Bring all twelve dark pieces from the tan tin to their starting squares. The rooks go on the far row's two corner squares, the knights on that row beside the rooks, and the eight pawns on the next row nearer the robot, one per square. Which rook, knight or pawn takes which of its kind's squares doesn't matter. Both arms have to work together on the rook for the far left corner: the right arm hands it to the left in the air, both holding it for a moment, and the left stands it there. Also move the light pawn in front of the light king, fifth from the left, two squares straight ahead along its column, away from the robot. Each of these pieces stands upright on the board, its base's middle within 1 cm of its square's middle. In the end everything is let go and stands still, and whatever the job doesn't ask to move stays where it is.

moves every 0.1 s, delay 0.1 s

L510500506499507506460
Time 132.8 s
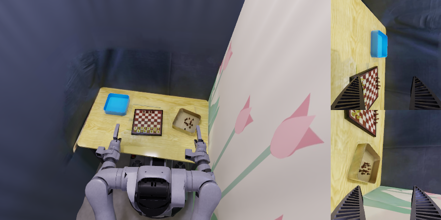C557 R559782386501533594499406533119e523751230 L429784390501536593503407536119e439748225

L519500513497514513460
L527498518497519516460e438527520
L529494520498520516460e433527528
L529495520498520517460
L528497520497520517471
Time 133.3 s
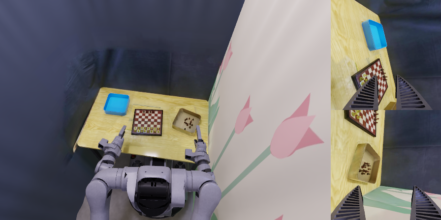C557 R559782386501533594499406533119e523751230 L439785396515543589532412536035e419757235

L528497520497520517487
L527496520498520518495
L526496520498520518500
L524496520498520518500e432485574
L524497521498520518500e432468579
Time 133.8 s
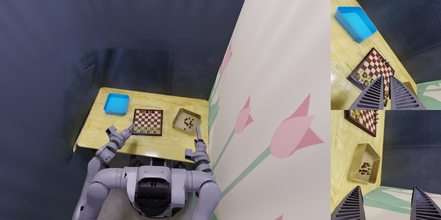C557 R559782386501533594499406533119e523751230 L453786403530555578566429524013e393764263

L522500520497519519500
L520500520498518518500
L517501520498518518500
L512501519499515515500e479437564
L506497520501512513500e488441552
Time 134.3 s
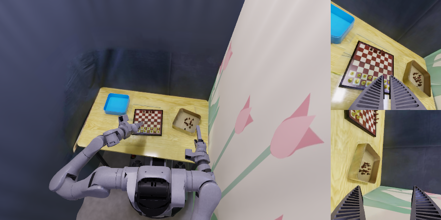C557 R559782386501533594499406533119e523751230 L466789409537569562587451502013e370743301

L507500517500511512500
L507498518500511512500
L508497521501513513500
L512500520501515513500e510476551
L508502521502516514500
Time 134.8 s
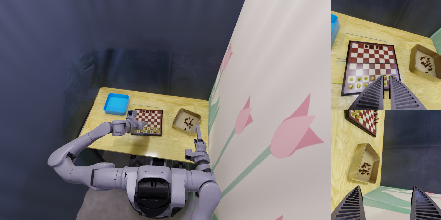C557 R559782386501533594499406533119e523751230 L472797412534580550594470483013e370727325

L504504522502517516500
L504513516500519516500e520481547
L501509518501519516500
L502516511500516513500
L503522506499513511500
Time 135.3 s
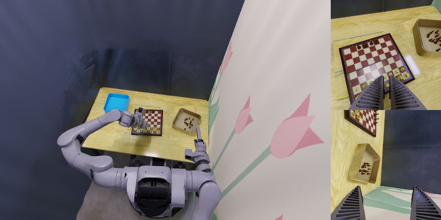C557 R559782386501533594499406533119e523751230 L473807416525589538589494455013e379720346

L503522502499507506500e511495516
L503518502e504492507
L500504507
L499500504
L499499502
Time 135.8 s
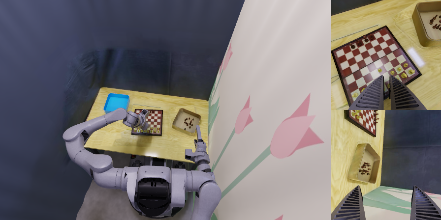C557 R559782386501533594499406533119e523751230 L474816416522591535585500447013e384719353

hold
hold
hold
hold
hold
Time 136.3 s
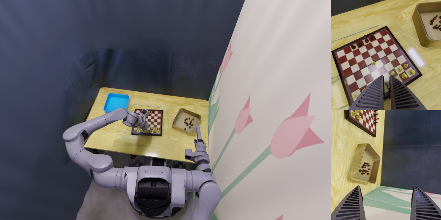C557 R559782386501533594499406533119e523751230 L474816417522591536585501447013e383719352

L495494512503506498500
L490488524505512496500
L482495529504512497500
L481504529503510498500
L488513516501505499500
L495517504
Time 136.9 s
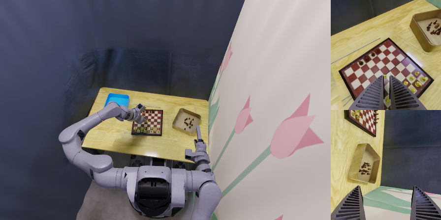C557 R559782386501533594499406533119e523751230 L469813430533586538575501434013e380717349

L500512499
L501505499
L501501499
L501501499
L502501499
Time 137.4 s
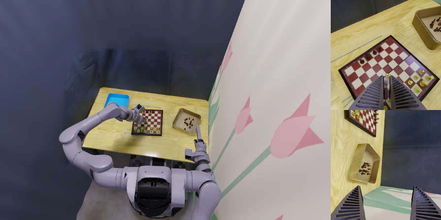C557 R559782386501533594499406533119e523751230 L468816431533587538575501433013e380718349

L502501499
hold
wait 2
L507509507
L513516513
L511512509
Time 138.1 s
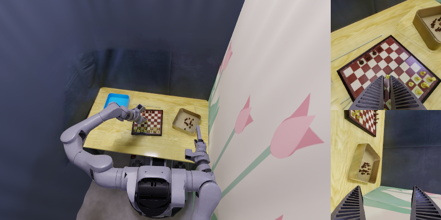C557 R559782386501533594499406533119e523751230 L469819433533587538575501434013e382719350

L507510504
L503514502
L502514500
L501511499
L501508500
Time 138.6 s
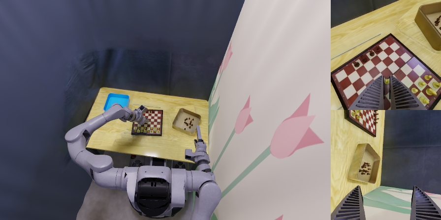C557 R559782386501533594499406533119e523751230 L472825435533587538575501433013e385723353

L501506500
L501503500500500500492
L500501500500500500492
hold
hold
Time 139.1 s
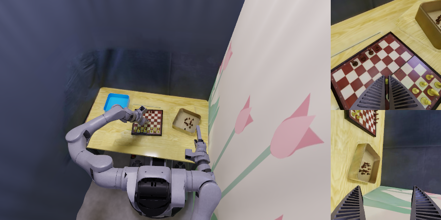C557 R559782386501533594499406533119e523751230 L472827434533587538575500433006e385723353

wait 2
L500489500500500500505
L500478500
L500481501
L499492501
L500498499
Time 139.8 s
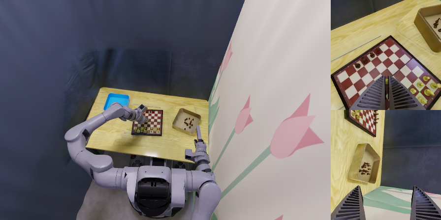C557 R559782386501533594499406533119e523751230 L472822435533587538575500434006e385722353

L500498499
L501498499
L501498499
L501498499
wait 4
L505496496
L511492492
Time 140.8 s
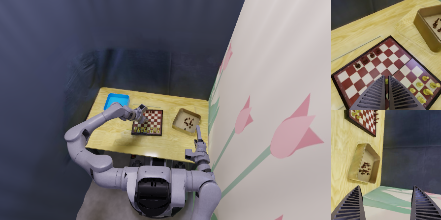C557 R559782386501533594499406533119e523751230 L472821434533587538575500434006e385721353

L510500493
L508510496
L504514498
L502513499
L501510500
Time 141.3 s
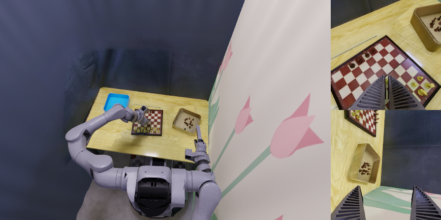C557 R559782386501533594499406533119e523751230 L475823432533587538575501433006e385723353

L501509500
L501508500
L501507500
L500505500
L500504500
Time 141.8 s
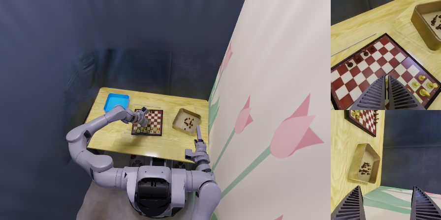C557 R559782386501533594499406533119e523751230 L476825432533587538575501433006e385724353

L500504500500500500514
L500504500500500500508
L500503500
L500502501
hold
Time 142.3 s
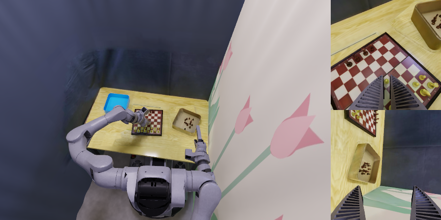C557 R559782386501533594499406533119e523751230 L475826432533587538575500433014e385724353

hold
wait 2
L500491500
L500482500
L511475499
L522474498500500501500
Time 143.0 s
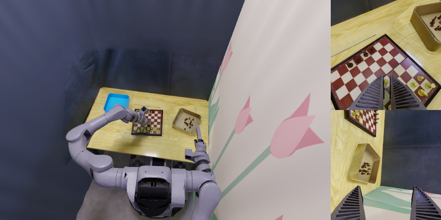C557 R559782386501533594499406533119e523751230 L476823432533587537575500434014e387723355

L544475495499501501506
L558477495499501501506
L566484494499501501500
L569489493499501501500
L571492493499501501500
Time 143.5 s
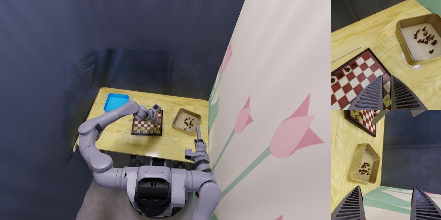C557 R559782386501533594499406533119e523751230 L499815428530588535575500434018e401723365

L571493493e557487527
L570494492499501501500e560482523
L569490497
L570494494499501501500
L569498490
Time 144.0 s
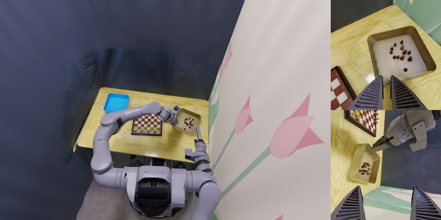C557 R559782386501533594499406533119e523751230 L532814424528590533575501434018e429719375

L558499492e560480500
L547501493499500500500e550478497
L529501500
L516507499
L505506499
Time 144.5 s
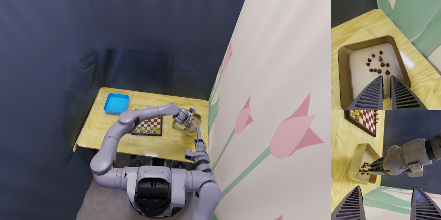C557 R559782386501533594499406533119e523751230 L553816420528591532575500434018e453713375

L502502499e504495499
Le502494500
L502497500
L501498499
L501499498
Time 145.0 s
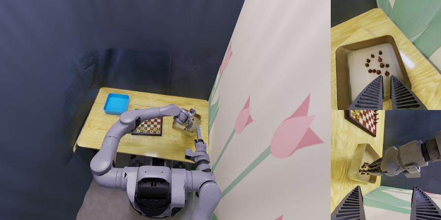C557 R559782386501533594499406533119e523751230 L554818421528591532575501434018e455713374

hold
hold
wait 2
L507510508
L514521516
L509518512
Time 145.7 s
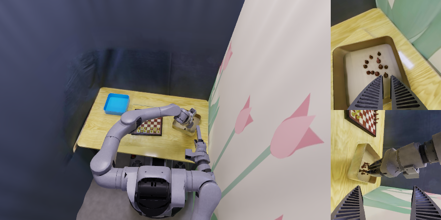C557 R559782386501533594499406533119e523751230 L556820422529590532575499434018e457713374

L504517503
L501521501
L499520501
L500515500
L499510501
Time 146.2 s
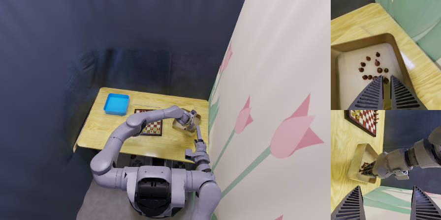C557 R559782386501533594499406533119e523751230 L558828424528591531575500434018e463715371

L499508501
L499505502501500501487
L499503501501500501487
L499502501
L498502502500500500505
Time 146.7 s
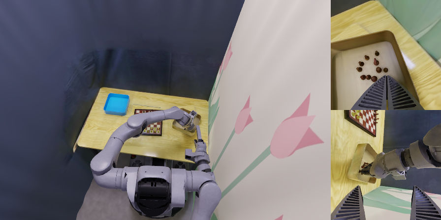C557 R559782386501533594499406533119e523751230 L559830424528591532575500434000e464716370

L498502502500500500505
L498502502500500501505
L497493502500500501505
L498485500
L499476499
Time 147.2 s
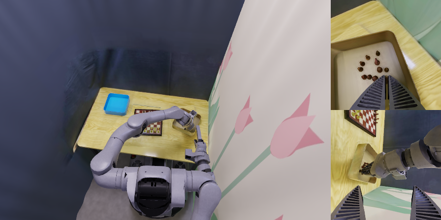C557 R559782386501533594499406533119e523751230 L558829424527591532575501434005e465715371

L500471500
L500481501500500500506
L500492501
hold
hold
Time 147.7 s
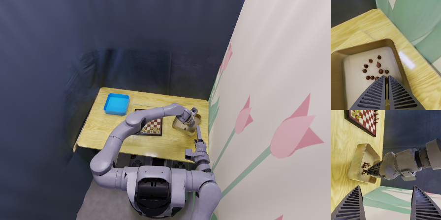C557 R559782386501533594499406533119e523751230 L558821425527591532575501434005e461711372

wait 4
L489492504500503500500
L479484509500506500500
L461482519501509500500
L449483526501511500500
L440489529501511500500
L438494530501511501500
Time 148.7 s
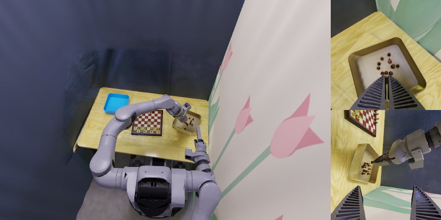C557 R559782386501533594499406533119e523751230 L544814431533591527564500423005e448705376

L438497528500510501500
L441497527500510500500
L441498527500511500500
L442498528501511500500
L443498529501511499500e477496497
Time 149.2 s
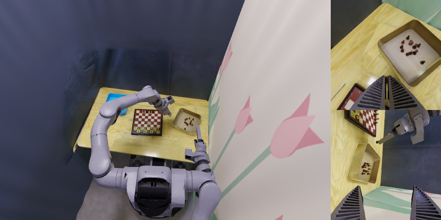C557 R559782386501533594499406533119e523751230 L515814443537591519547500411005e431699376

L443500530501511499500e482502497
L449510523500508500500
L459514519500507500500
L475518512500504500500
L486521507
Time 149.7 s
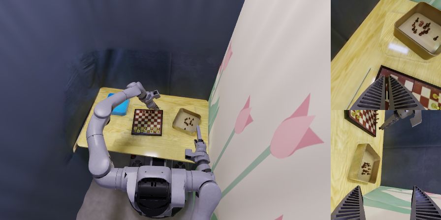C557 R559782386501533594499406533119e523751230 L492817456540591514532500405005e425699376

L496520501
L497517499
L499513498
L498511499
L499508500
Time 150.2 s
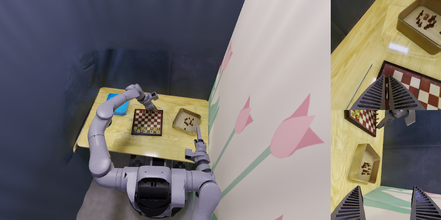C557 R559782386501533594499406533119e523751230 L490823457540590514532500405005e427704376

L498507500
L498506500
L498506500
L498505500500501501514
L498504500501501501508
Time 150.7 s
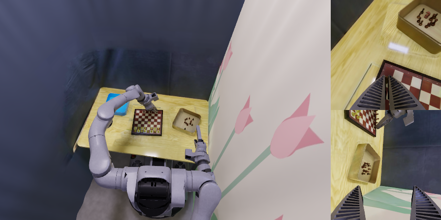C557 R559782386501533594499406533119e523751230 L490825457540590513532500405007e427705376

L499503500
L499502500
L498502500
L499502500
L499502500
hold
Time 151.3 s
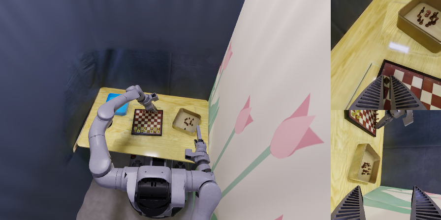C557 R559782386501533594499406533119e523751230 L490826457540591514531501405014e427705376

hold
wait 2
L500491500
L500482500
L511476497500497498500
L522474495501494497500
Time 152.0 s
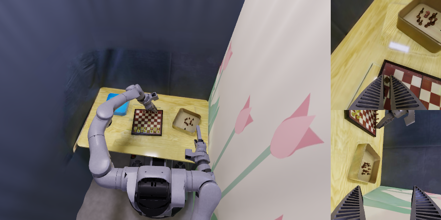C557 R559782386501533594499406533119e523751230 L490823457540591514531501405014e426704376

L539477491502490496500
L551479488503488495500
L557489483503489495500
L557497481502489496500
L561502479502489495500
